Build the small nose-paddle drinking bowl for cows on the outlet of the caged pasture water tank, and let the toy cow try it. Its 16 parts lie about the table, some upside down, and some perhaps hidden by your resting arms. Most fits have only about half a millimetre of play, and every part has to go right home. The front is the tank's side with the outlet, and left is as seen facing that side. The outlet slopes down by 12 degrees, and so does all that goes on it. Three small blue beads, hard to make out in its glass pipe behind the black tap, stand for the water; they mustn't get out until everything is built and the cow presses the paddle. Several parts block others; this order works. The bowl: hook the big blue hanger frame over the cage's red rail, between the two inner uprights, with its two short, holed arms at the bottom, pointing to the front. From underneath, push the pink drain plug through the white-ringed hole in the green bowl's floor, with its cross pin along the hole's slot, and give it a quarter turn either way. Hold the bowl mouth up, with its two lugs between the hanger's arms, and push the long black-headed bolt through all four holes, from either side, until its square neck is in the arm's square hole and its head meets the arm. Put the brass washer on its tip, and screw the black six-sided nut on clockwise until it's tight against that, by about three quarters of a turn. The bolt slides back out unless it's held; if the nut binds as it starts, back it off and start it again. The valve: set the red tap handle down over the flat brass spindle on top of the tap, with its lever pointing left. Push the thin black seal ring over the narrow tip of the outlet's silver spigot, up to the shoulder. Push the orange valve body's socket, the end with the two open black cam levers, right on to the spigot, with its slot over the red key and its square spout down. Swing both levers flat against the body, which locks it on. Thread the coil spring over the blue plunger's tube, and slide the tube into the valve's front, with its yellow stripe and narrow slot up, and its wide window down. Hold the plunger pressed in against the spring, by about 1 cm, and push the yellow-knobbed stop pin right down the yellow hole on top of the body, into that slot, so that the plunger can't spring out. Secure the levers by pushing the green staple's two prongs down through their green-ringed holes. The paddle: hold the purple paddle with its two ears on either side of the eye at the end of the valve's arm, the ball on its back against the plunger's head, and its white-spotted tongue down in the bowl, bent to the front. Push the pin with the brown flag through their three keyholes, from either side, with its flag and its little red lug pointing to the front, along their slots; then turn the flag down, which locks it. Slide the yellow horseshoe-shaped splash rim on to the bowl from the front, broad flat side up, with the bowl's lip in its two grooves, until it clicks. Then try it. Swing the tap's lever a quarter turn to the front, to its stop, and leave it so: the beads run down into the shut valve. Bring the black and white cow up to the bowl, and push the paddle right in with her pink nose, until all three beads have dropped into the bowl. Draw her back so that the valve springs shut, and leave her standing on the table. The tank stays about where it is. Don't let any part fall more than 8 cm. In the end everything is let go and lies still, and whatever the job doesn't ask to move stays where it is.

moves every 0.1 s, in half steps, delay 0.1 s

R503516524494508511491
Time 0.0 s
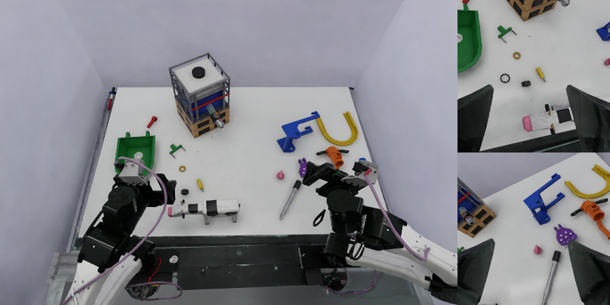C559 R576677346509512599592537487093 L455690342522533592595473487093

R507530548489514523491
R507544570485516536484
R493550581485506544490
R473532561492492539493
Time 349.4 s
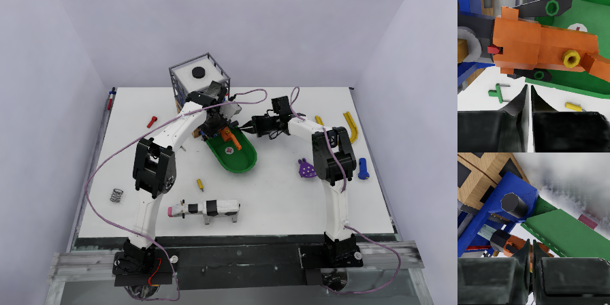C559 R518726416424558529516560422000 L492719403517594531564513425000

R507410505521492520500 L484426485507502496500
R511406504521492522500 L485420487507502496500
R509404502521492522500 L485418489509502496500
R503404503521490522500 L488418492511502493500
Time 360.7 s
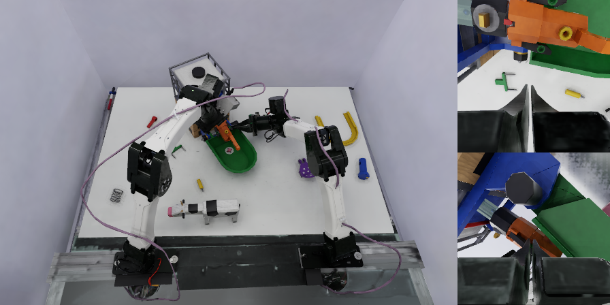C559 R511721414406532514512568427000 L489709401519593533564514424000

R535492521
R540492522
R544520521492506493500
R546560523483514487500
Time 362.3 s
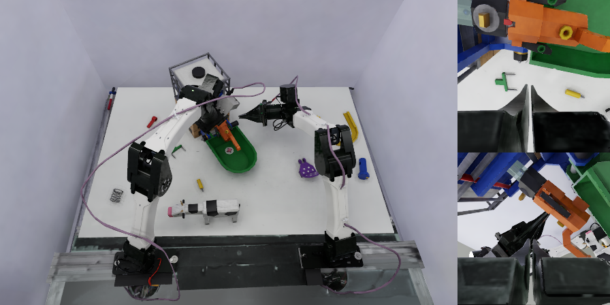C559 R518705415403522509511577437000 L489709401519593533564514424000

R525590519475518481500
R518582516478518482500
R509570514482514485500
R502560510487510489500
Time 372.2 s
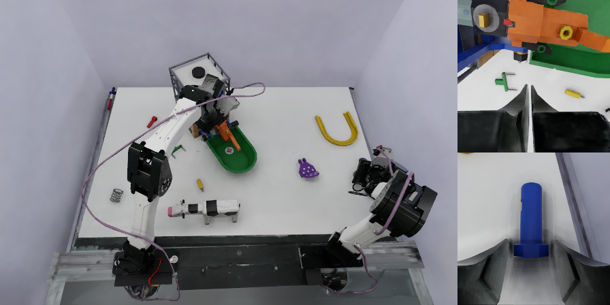C559 R640743374518558580598500478044 L489709401519593533564514424000

R500496500500498500460
R500496500502498500463
R500498500502498500463
R500498500502498500463
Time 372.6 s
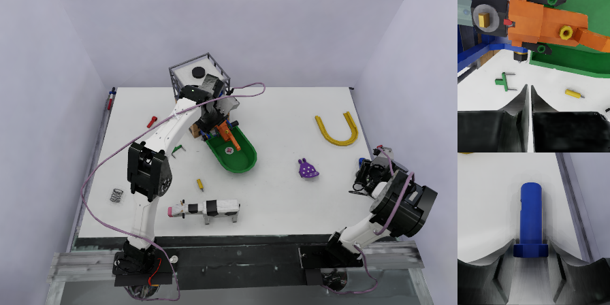C559 R640743374517558580598500479038 L489709401519593533564514424000

R498486500
R496476501
R496452501
R498430502
R503436505
R501458504
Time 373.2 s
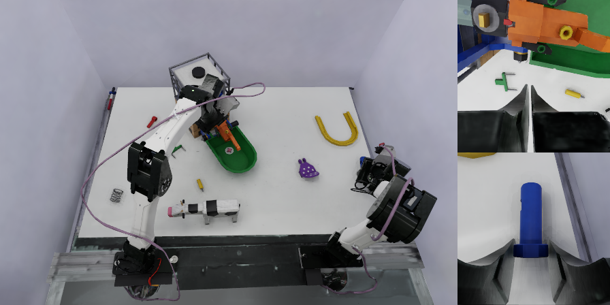C559 R641736375518557580598500479038 L489709401519593533564514424000

R495490497
R493502495
hold
R500494500
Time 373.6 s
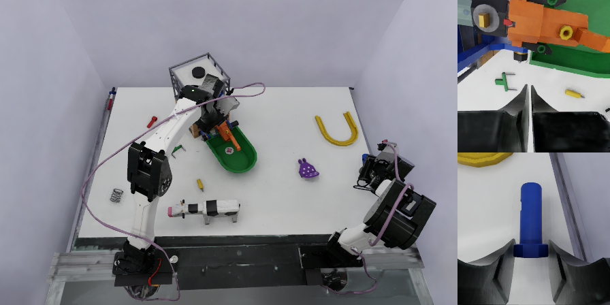C559 R640735374517558579598501479038 L489709401519593533564514424000

R500492502
R501492504
R501492504
R502494502
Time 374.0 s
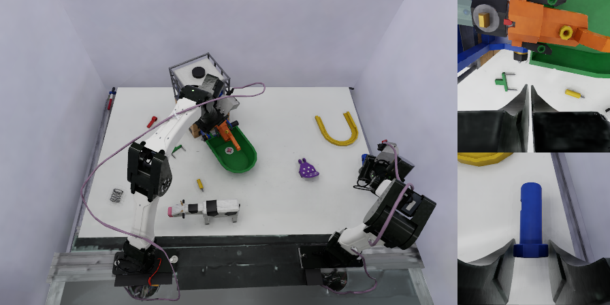C559 R640735374516558580598501479038 L489709401519593533564514424000

R502494502
R502496502
hold
hold
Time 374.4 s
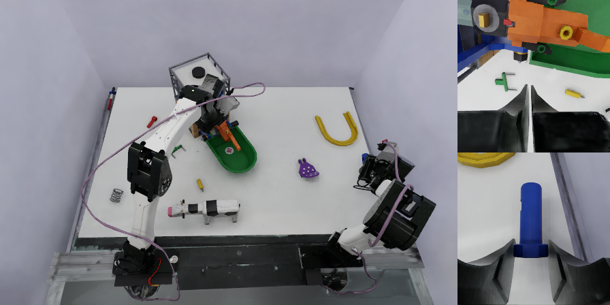C559 R640735374516558580598501479038 L489709401519593533564514424000

hold
R472488504500494490490 L501490496498496490514
R444478508498490484490 L505482493496492482508
R422472507499486476490 L510472488492490473507
R438488497494492483490 L508472490495490477500
R446504485490496484490 L510462488494490473505
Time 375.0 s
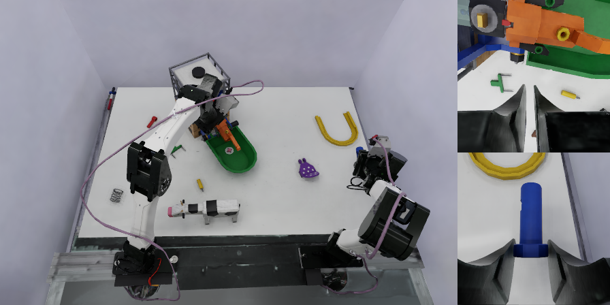C559 R629726379513551585599491490038 L490709400523592531567508426007

R447510481490496484490 L511452483493490471506
R430506481489494480490 L514444480494488464505
R445508484490496484490 L511444483496492472500
R453502484494498483490 L510436481497492470506
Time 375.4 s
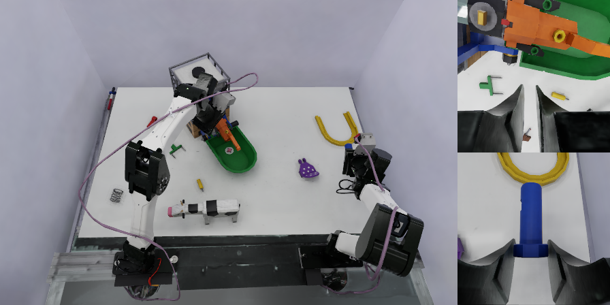C559 R618723380510549587598483498038 L491708399531591528571497430012

R453508482494498483490 L514434479495492468506
R438506481495494479490 L513430477494490462505
R451506484495496485490 L510436479495492470500
R458504485497498484490 L512432479495492468507
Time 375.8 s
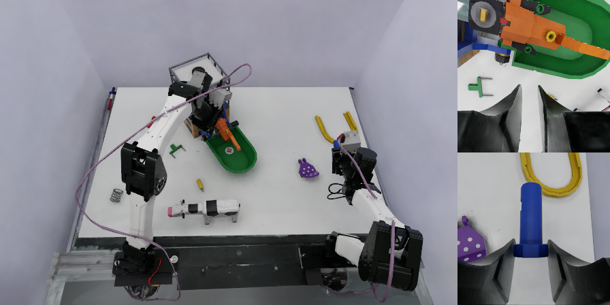C559 R606719380506545589597475506038 L492704398540588527574487434018

R460506484497498484490 L515432476493492469507
R441502484498494480490 L517430474490492465505
R456508485497496484490 L512434479495494470500
R464506485498498484490 L511430477495494468507
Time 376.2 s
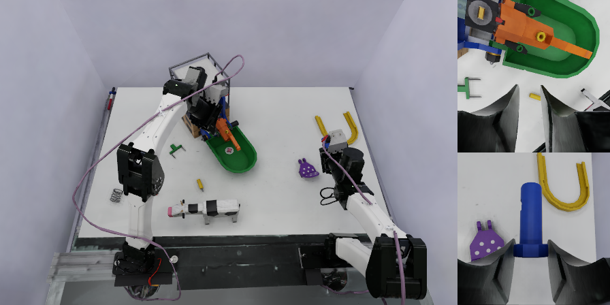C559 R595714380501540591594468513038 L493701397548585524575475438024

R464506485500500484490 L513426475495494466507
R448498487502496483490 L515424474492494463505
R459502489501496485490 L511434477493496471500
R466496493503500487490 L513436477491496469507
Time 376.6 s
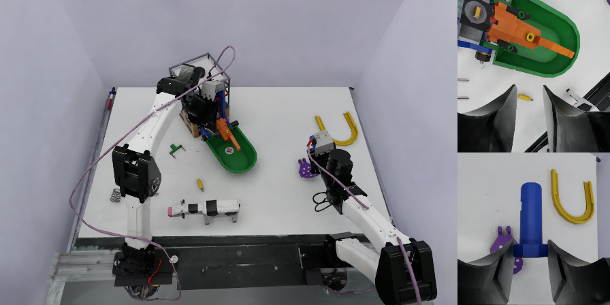C559 R585712379495537593590462520038 L494696396556580523574464443031

R464492496505502487490 L515434474489496468507
R446480498509498486490 L516426472488496464505
R461482500508498490490 L511432475493498471500
R466472505512502491490 L513426475493498469506
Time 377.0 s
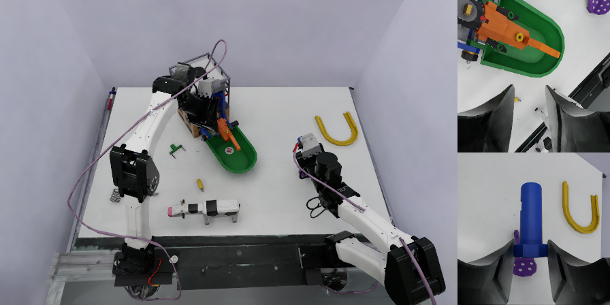C559 R575711377489536593586457527038 L495694394563575519572453449037

R461462511515504493490 L514422470491498467506
R439452511519500492490 L516418470488498464500
R425448513519498492490 L513416468485498462500
R433448513519500494490 L515414468485500460500
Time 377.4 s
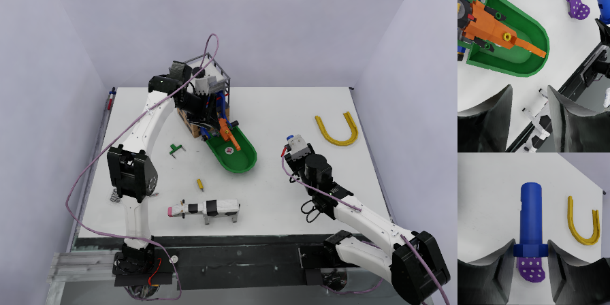C559 R565706377484531594583453530038 L497690393571569516567442454043

R437450512517504494490 L515414466485500460500
R437450510518506496490 L516412464485502460500
R433450511518506498490 L515410464485502460500
R432452509518508498490 L515410464485504460500
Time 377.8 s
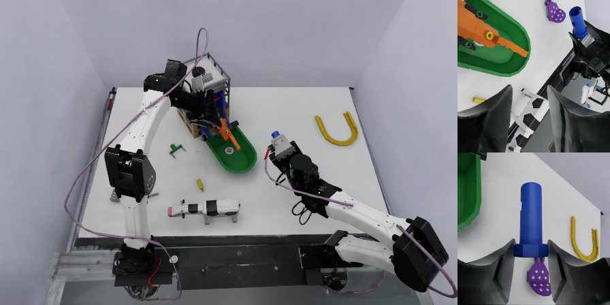C559 R551700377478525594580449532038 L498684391579560512559429462043

R434452508518510500490 L517416466483504461500
R434450508519512502490 L517420467483506461500
R434452508517512504490 L520422469483506461500
R434452508518514506490 L529436473491506467500
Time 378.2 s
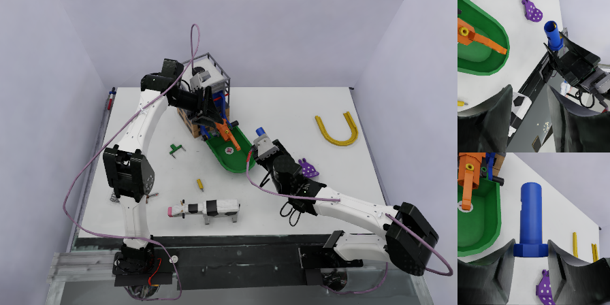C559 R538694377475518595579447531038 L500679389587549507549418471043

R434452506518514508490 L538448475494506475500
R438456506516516509490 L542460476500506482500
R461468507511516506490 L536458480503506485500
R469472507510516506490 L528458477505508487500
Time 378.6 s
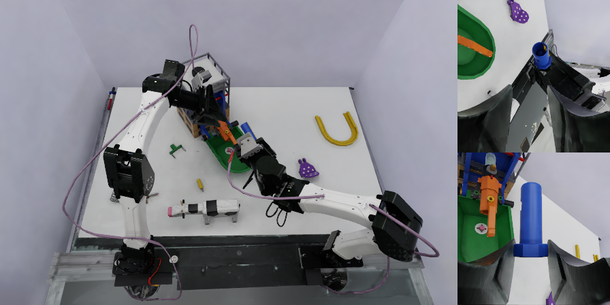C559 R525687376474510596581447527038 L504678389589545505544414476043

R477478507510516506490 L516458480508506488500
R475482506508516507490 L508460482508506490500
R474488502507512505490 L506460480506506490500
R480490502505512505490 L505460478506506490500
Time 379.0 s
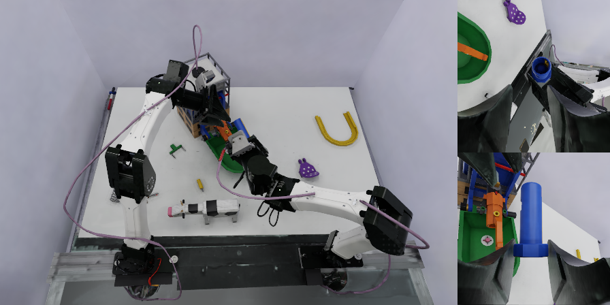C559 R520684376476506597583449524038 L506678389590544505544413475043

R487492505505512505490 L505460478506506490500
R489494505503512503490 L506464480506506490500
R489496505503512503490 L505472485505504493500
R488498503502512502490 L505488493
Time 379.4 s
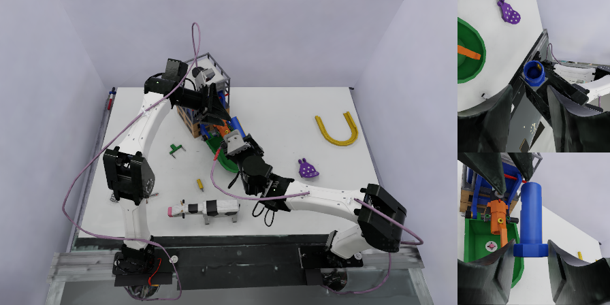C559 R517682376477504597584450522038 L506672386591540505540413472043

R488498503502510502490
R493502504502510502490 L501512504
R499504504500510500490 L499514504
R501506504500510500490 L499512504
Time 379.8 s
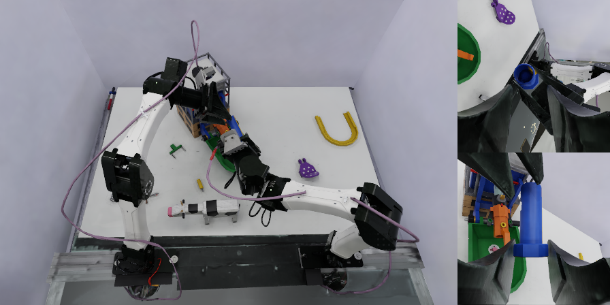C559 R515681376478502597585451521038 L506671386592539504538412471043

R503508503500510500490 L499510504
R503510503500510500490 L499508504
R503512503500508498490 L499508504
R500510502500508498490 L499508504
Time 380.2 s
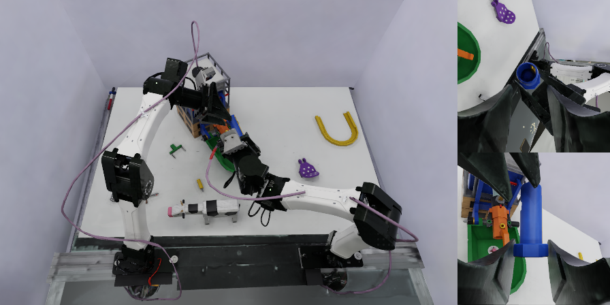C559 R515681377480502598585451519038 L506672386592539504539412472043

R502504502 L499508504
L499506504
L499506504
L499506504
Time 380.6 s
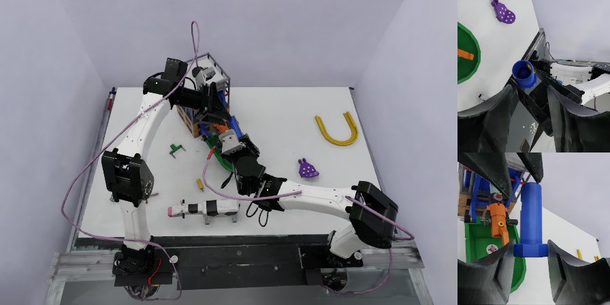C559 R516682377482502598585451516038 L506672386592539504539412472043

L501506504
L499506504
L498504502
hold
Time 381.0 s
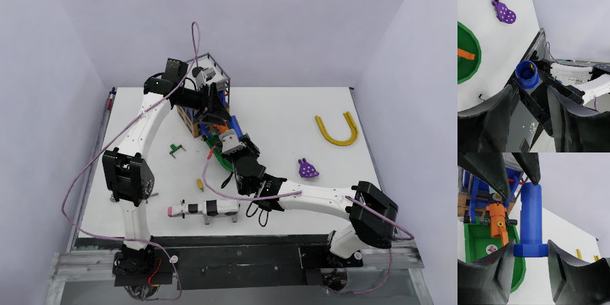C559 R516682377482502598585451516038 L506673386592539504539412472043

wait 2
L513506501
L523512501500502500500
L527516502
L531518503
L528518504
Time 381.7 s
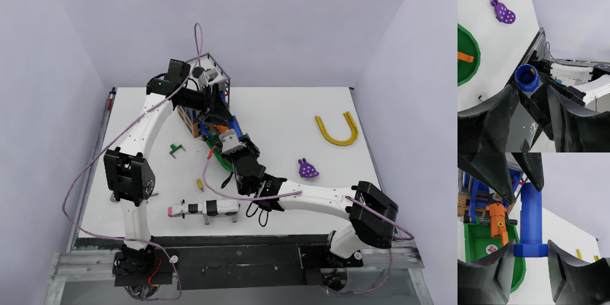C559 R516682377482502598585451516038 L509674386592539502538412472043

L524516507
L518512506
L518510506
L520510506
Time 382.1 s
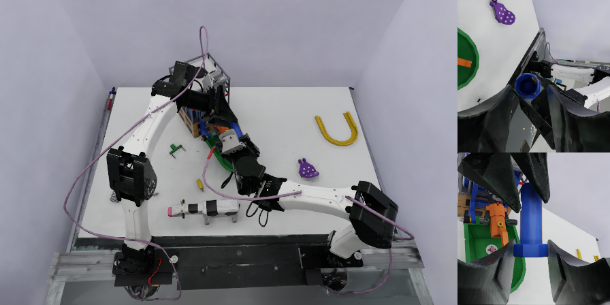C559 R516682377482502598585451516038 L512675386592539502538412472043

L522512505
L519512504
L513512503
L509508504
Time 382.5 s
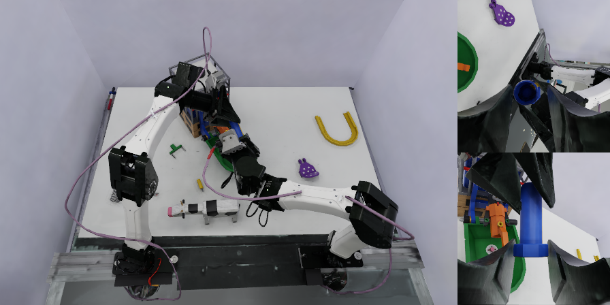C559 R516682377482502598585451516038 L514676386592539502538412472043

L507508503
L507506503
L507506503
L504504501
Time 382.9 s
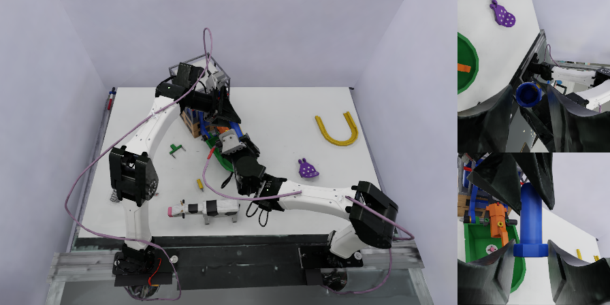C559 R516682377482502598585451516038 L514676386592539503538412472043

L502504502
hold
hold
hold
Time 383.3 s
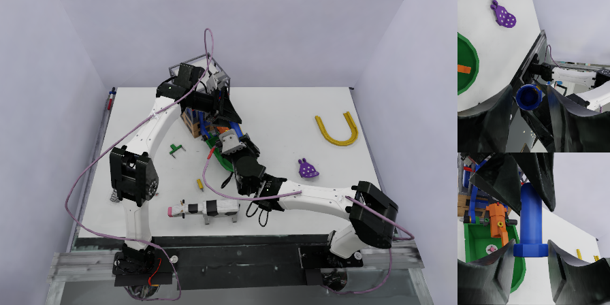C559 R516682377482502598585451516038 L514677387592539503539412472043

L500500500500502500460
L500500500500502500460
L500500500500502500471
L500500500500502500474
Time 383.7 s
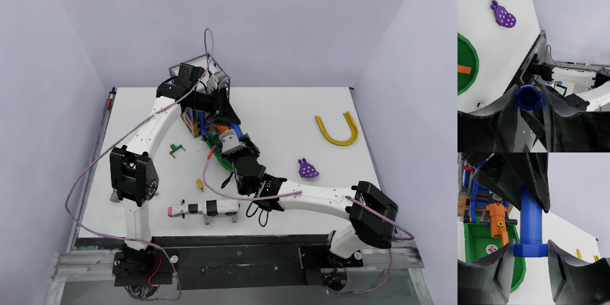C559 R516682377482502598585451516038 L514677387592539503539412472027

L500500498500502500474
L500498500500502500474
hold
hold
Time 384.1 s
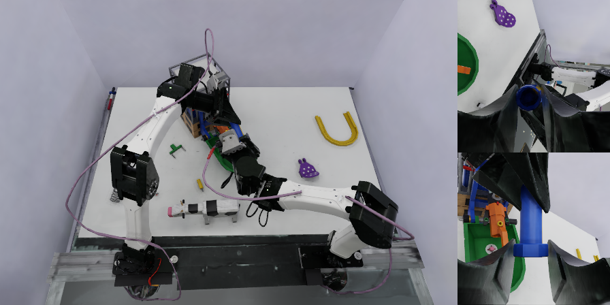C559 R516682377483502598585450516038 L515677387592539502538412472027

hold
hold
hold
R498498500500498502519
R498498500500498502519
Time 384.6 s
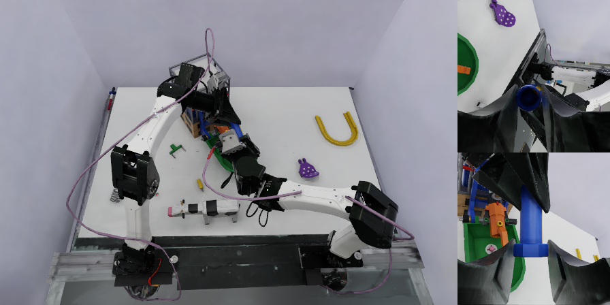C559 R516682377483502598585450516038 L515677387592539502538412472027

R498498498500498502519
L498496498
L498492498
L498492498
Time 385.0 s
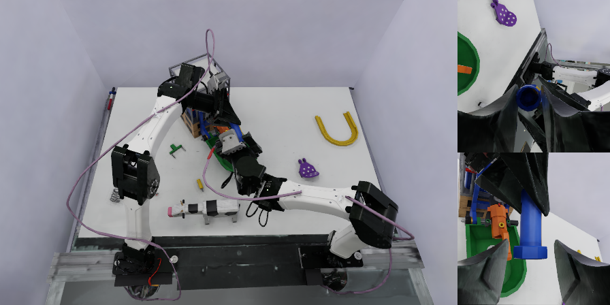C559 R515681377482502598586451517056 L515678387592540501539412472027

L500492498
R507500484 L500492498
R512500469500500502500 L500494498
R516500451495494513500 L500494498
R522504444490490521500 L500494498
R523510458488492519500 L500494498
R521518475483488524500 L500494498
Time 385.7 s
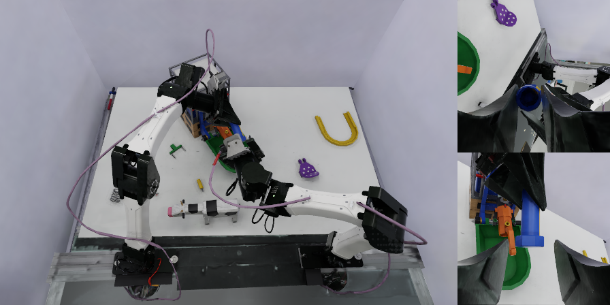C559 R517677370477500597589460521056 L515678387592540501539412472027

R514532489477484528500 L500494498
R511542493472478531500 L500494498
R511538495471476535500 L500494498
R511538495470474539500 L500494498
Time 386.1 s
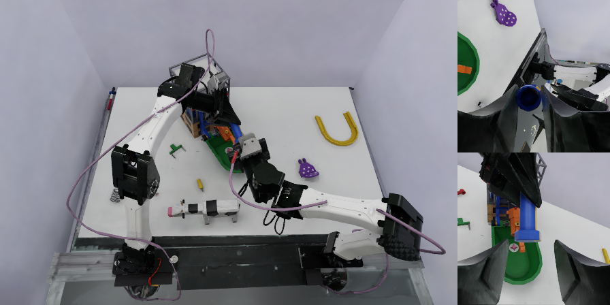C559 R518676368468502595592478531056 L515678387592540501539412472027

R507540492470472539500 L500494498
R503542493470470539500 L500494498
R499542496468470540500 L500496498
R499540496468468542500 L500496498
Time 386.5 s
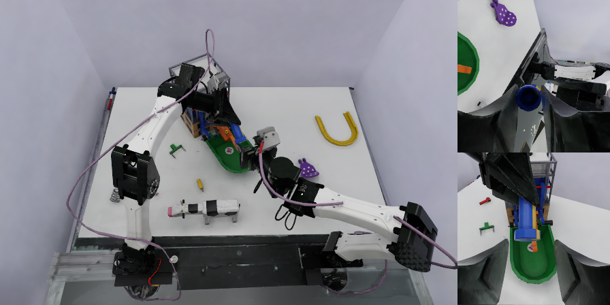C559 R521676368456503590590503544056 L515677387592540502539412472027

R497538495468468542500
R496536493469466544500
R494530491471466545500
R492522492472466547500 L500504500
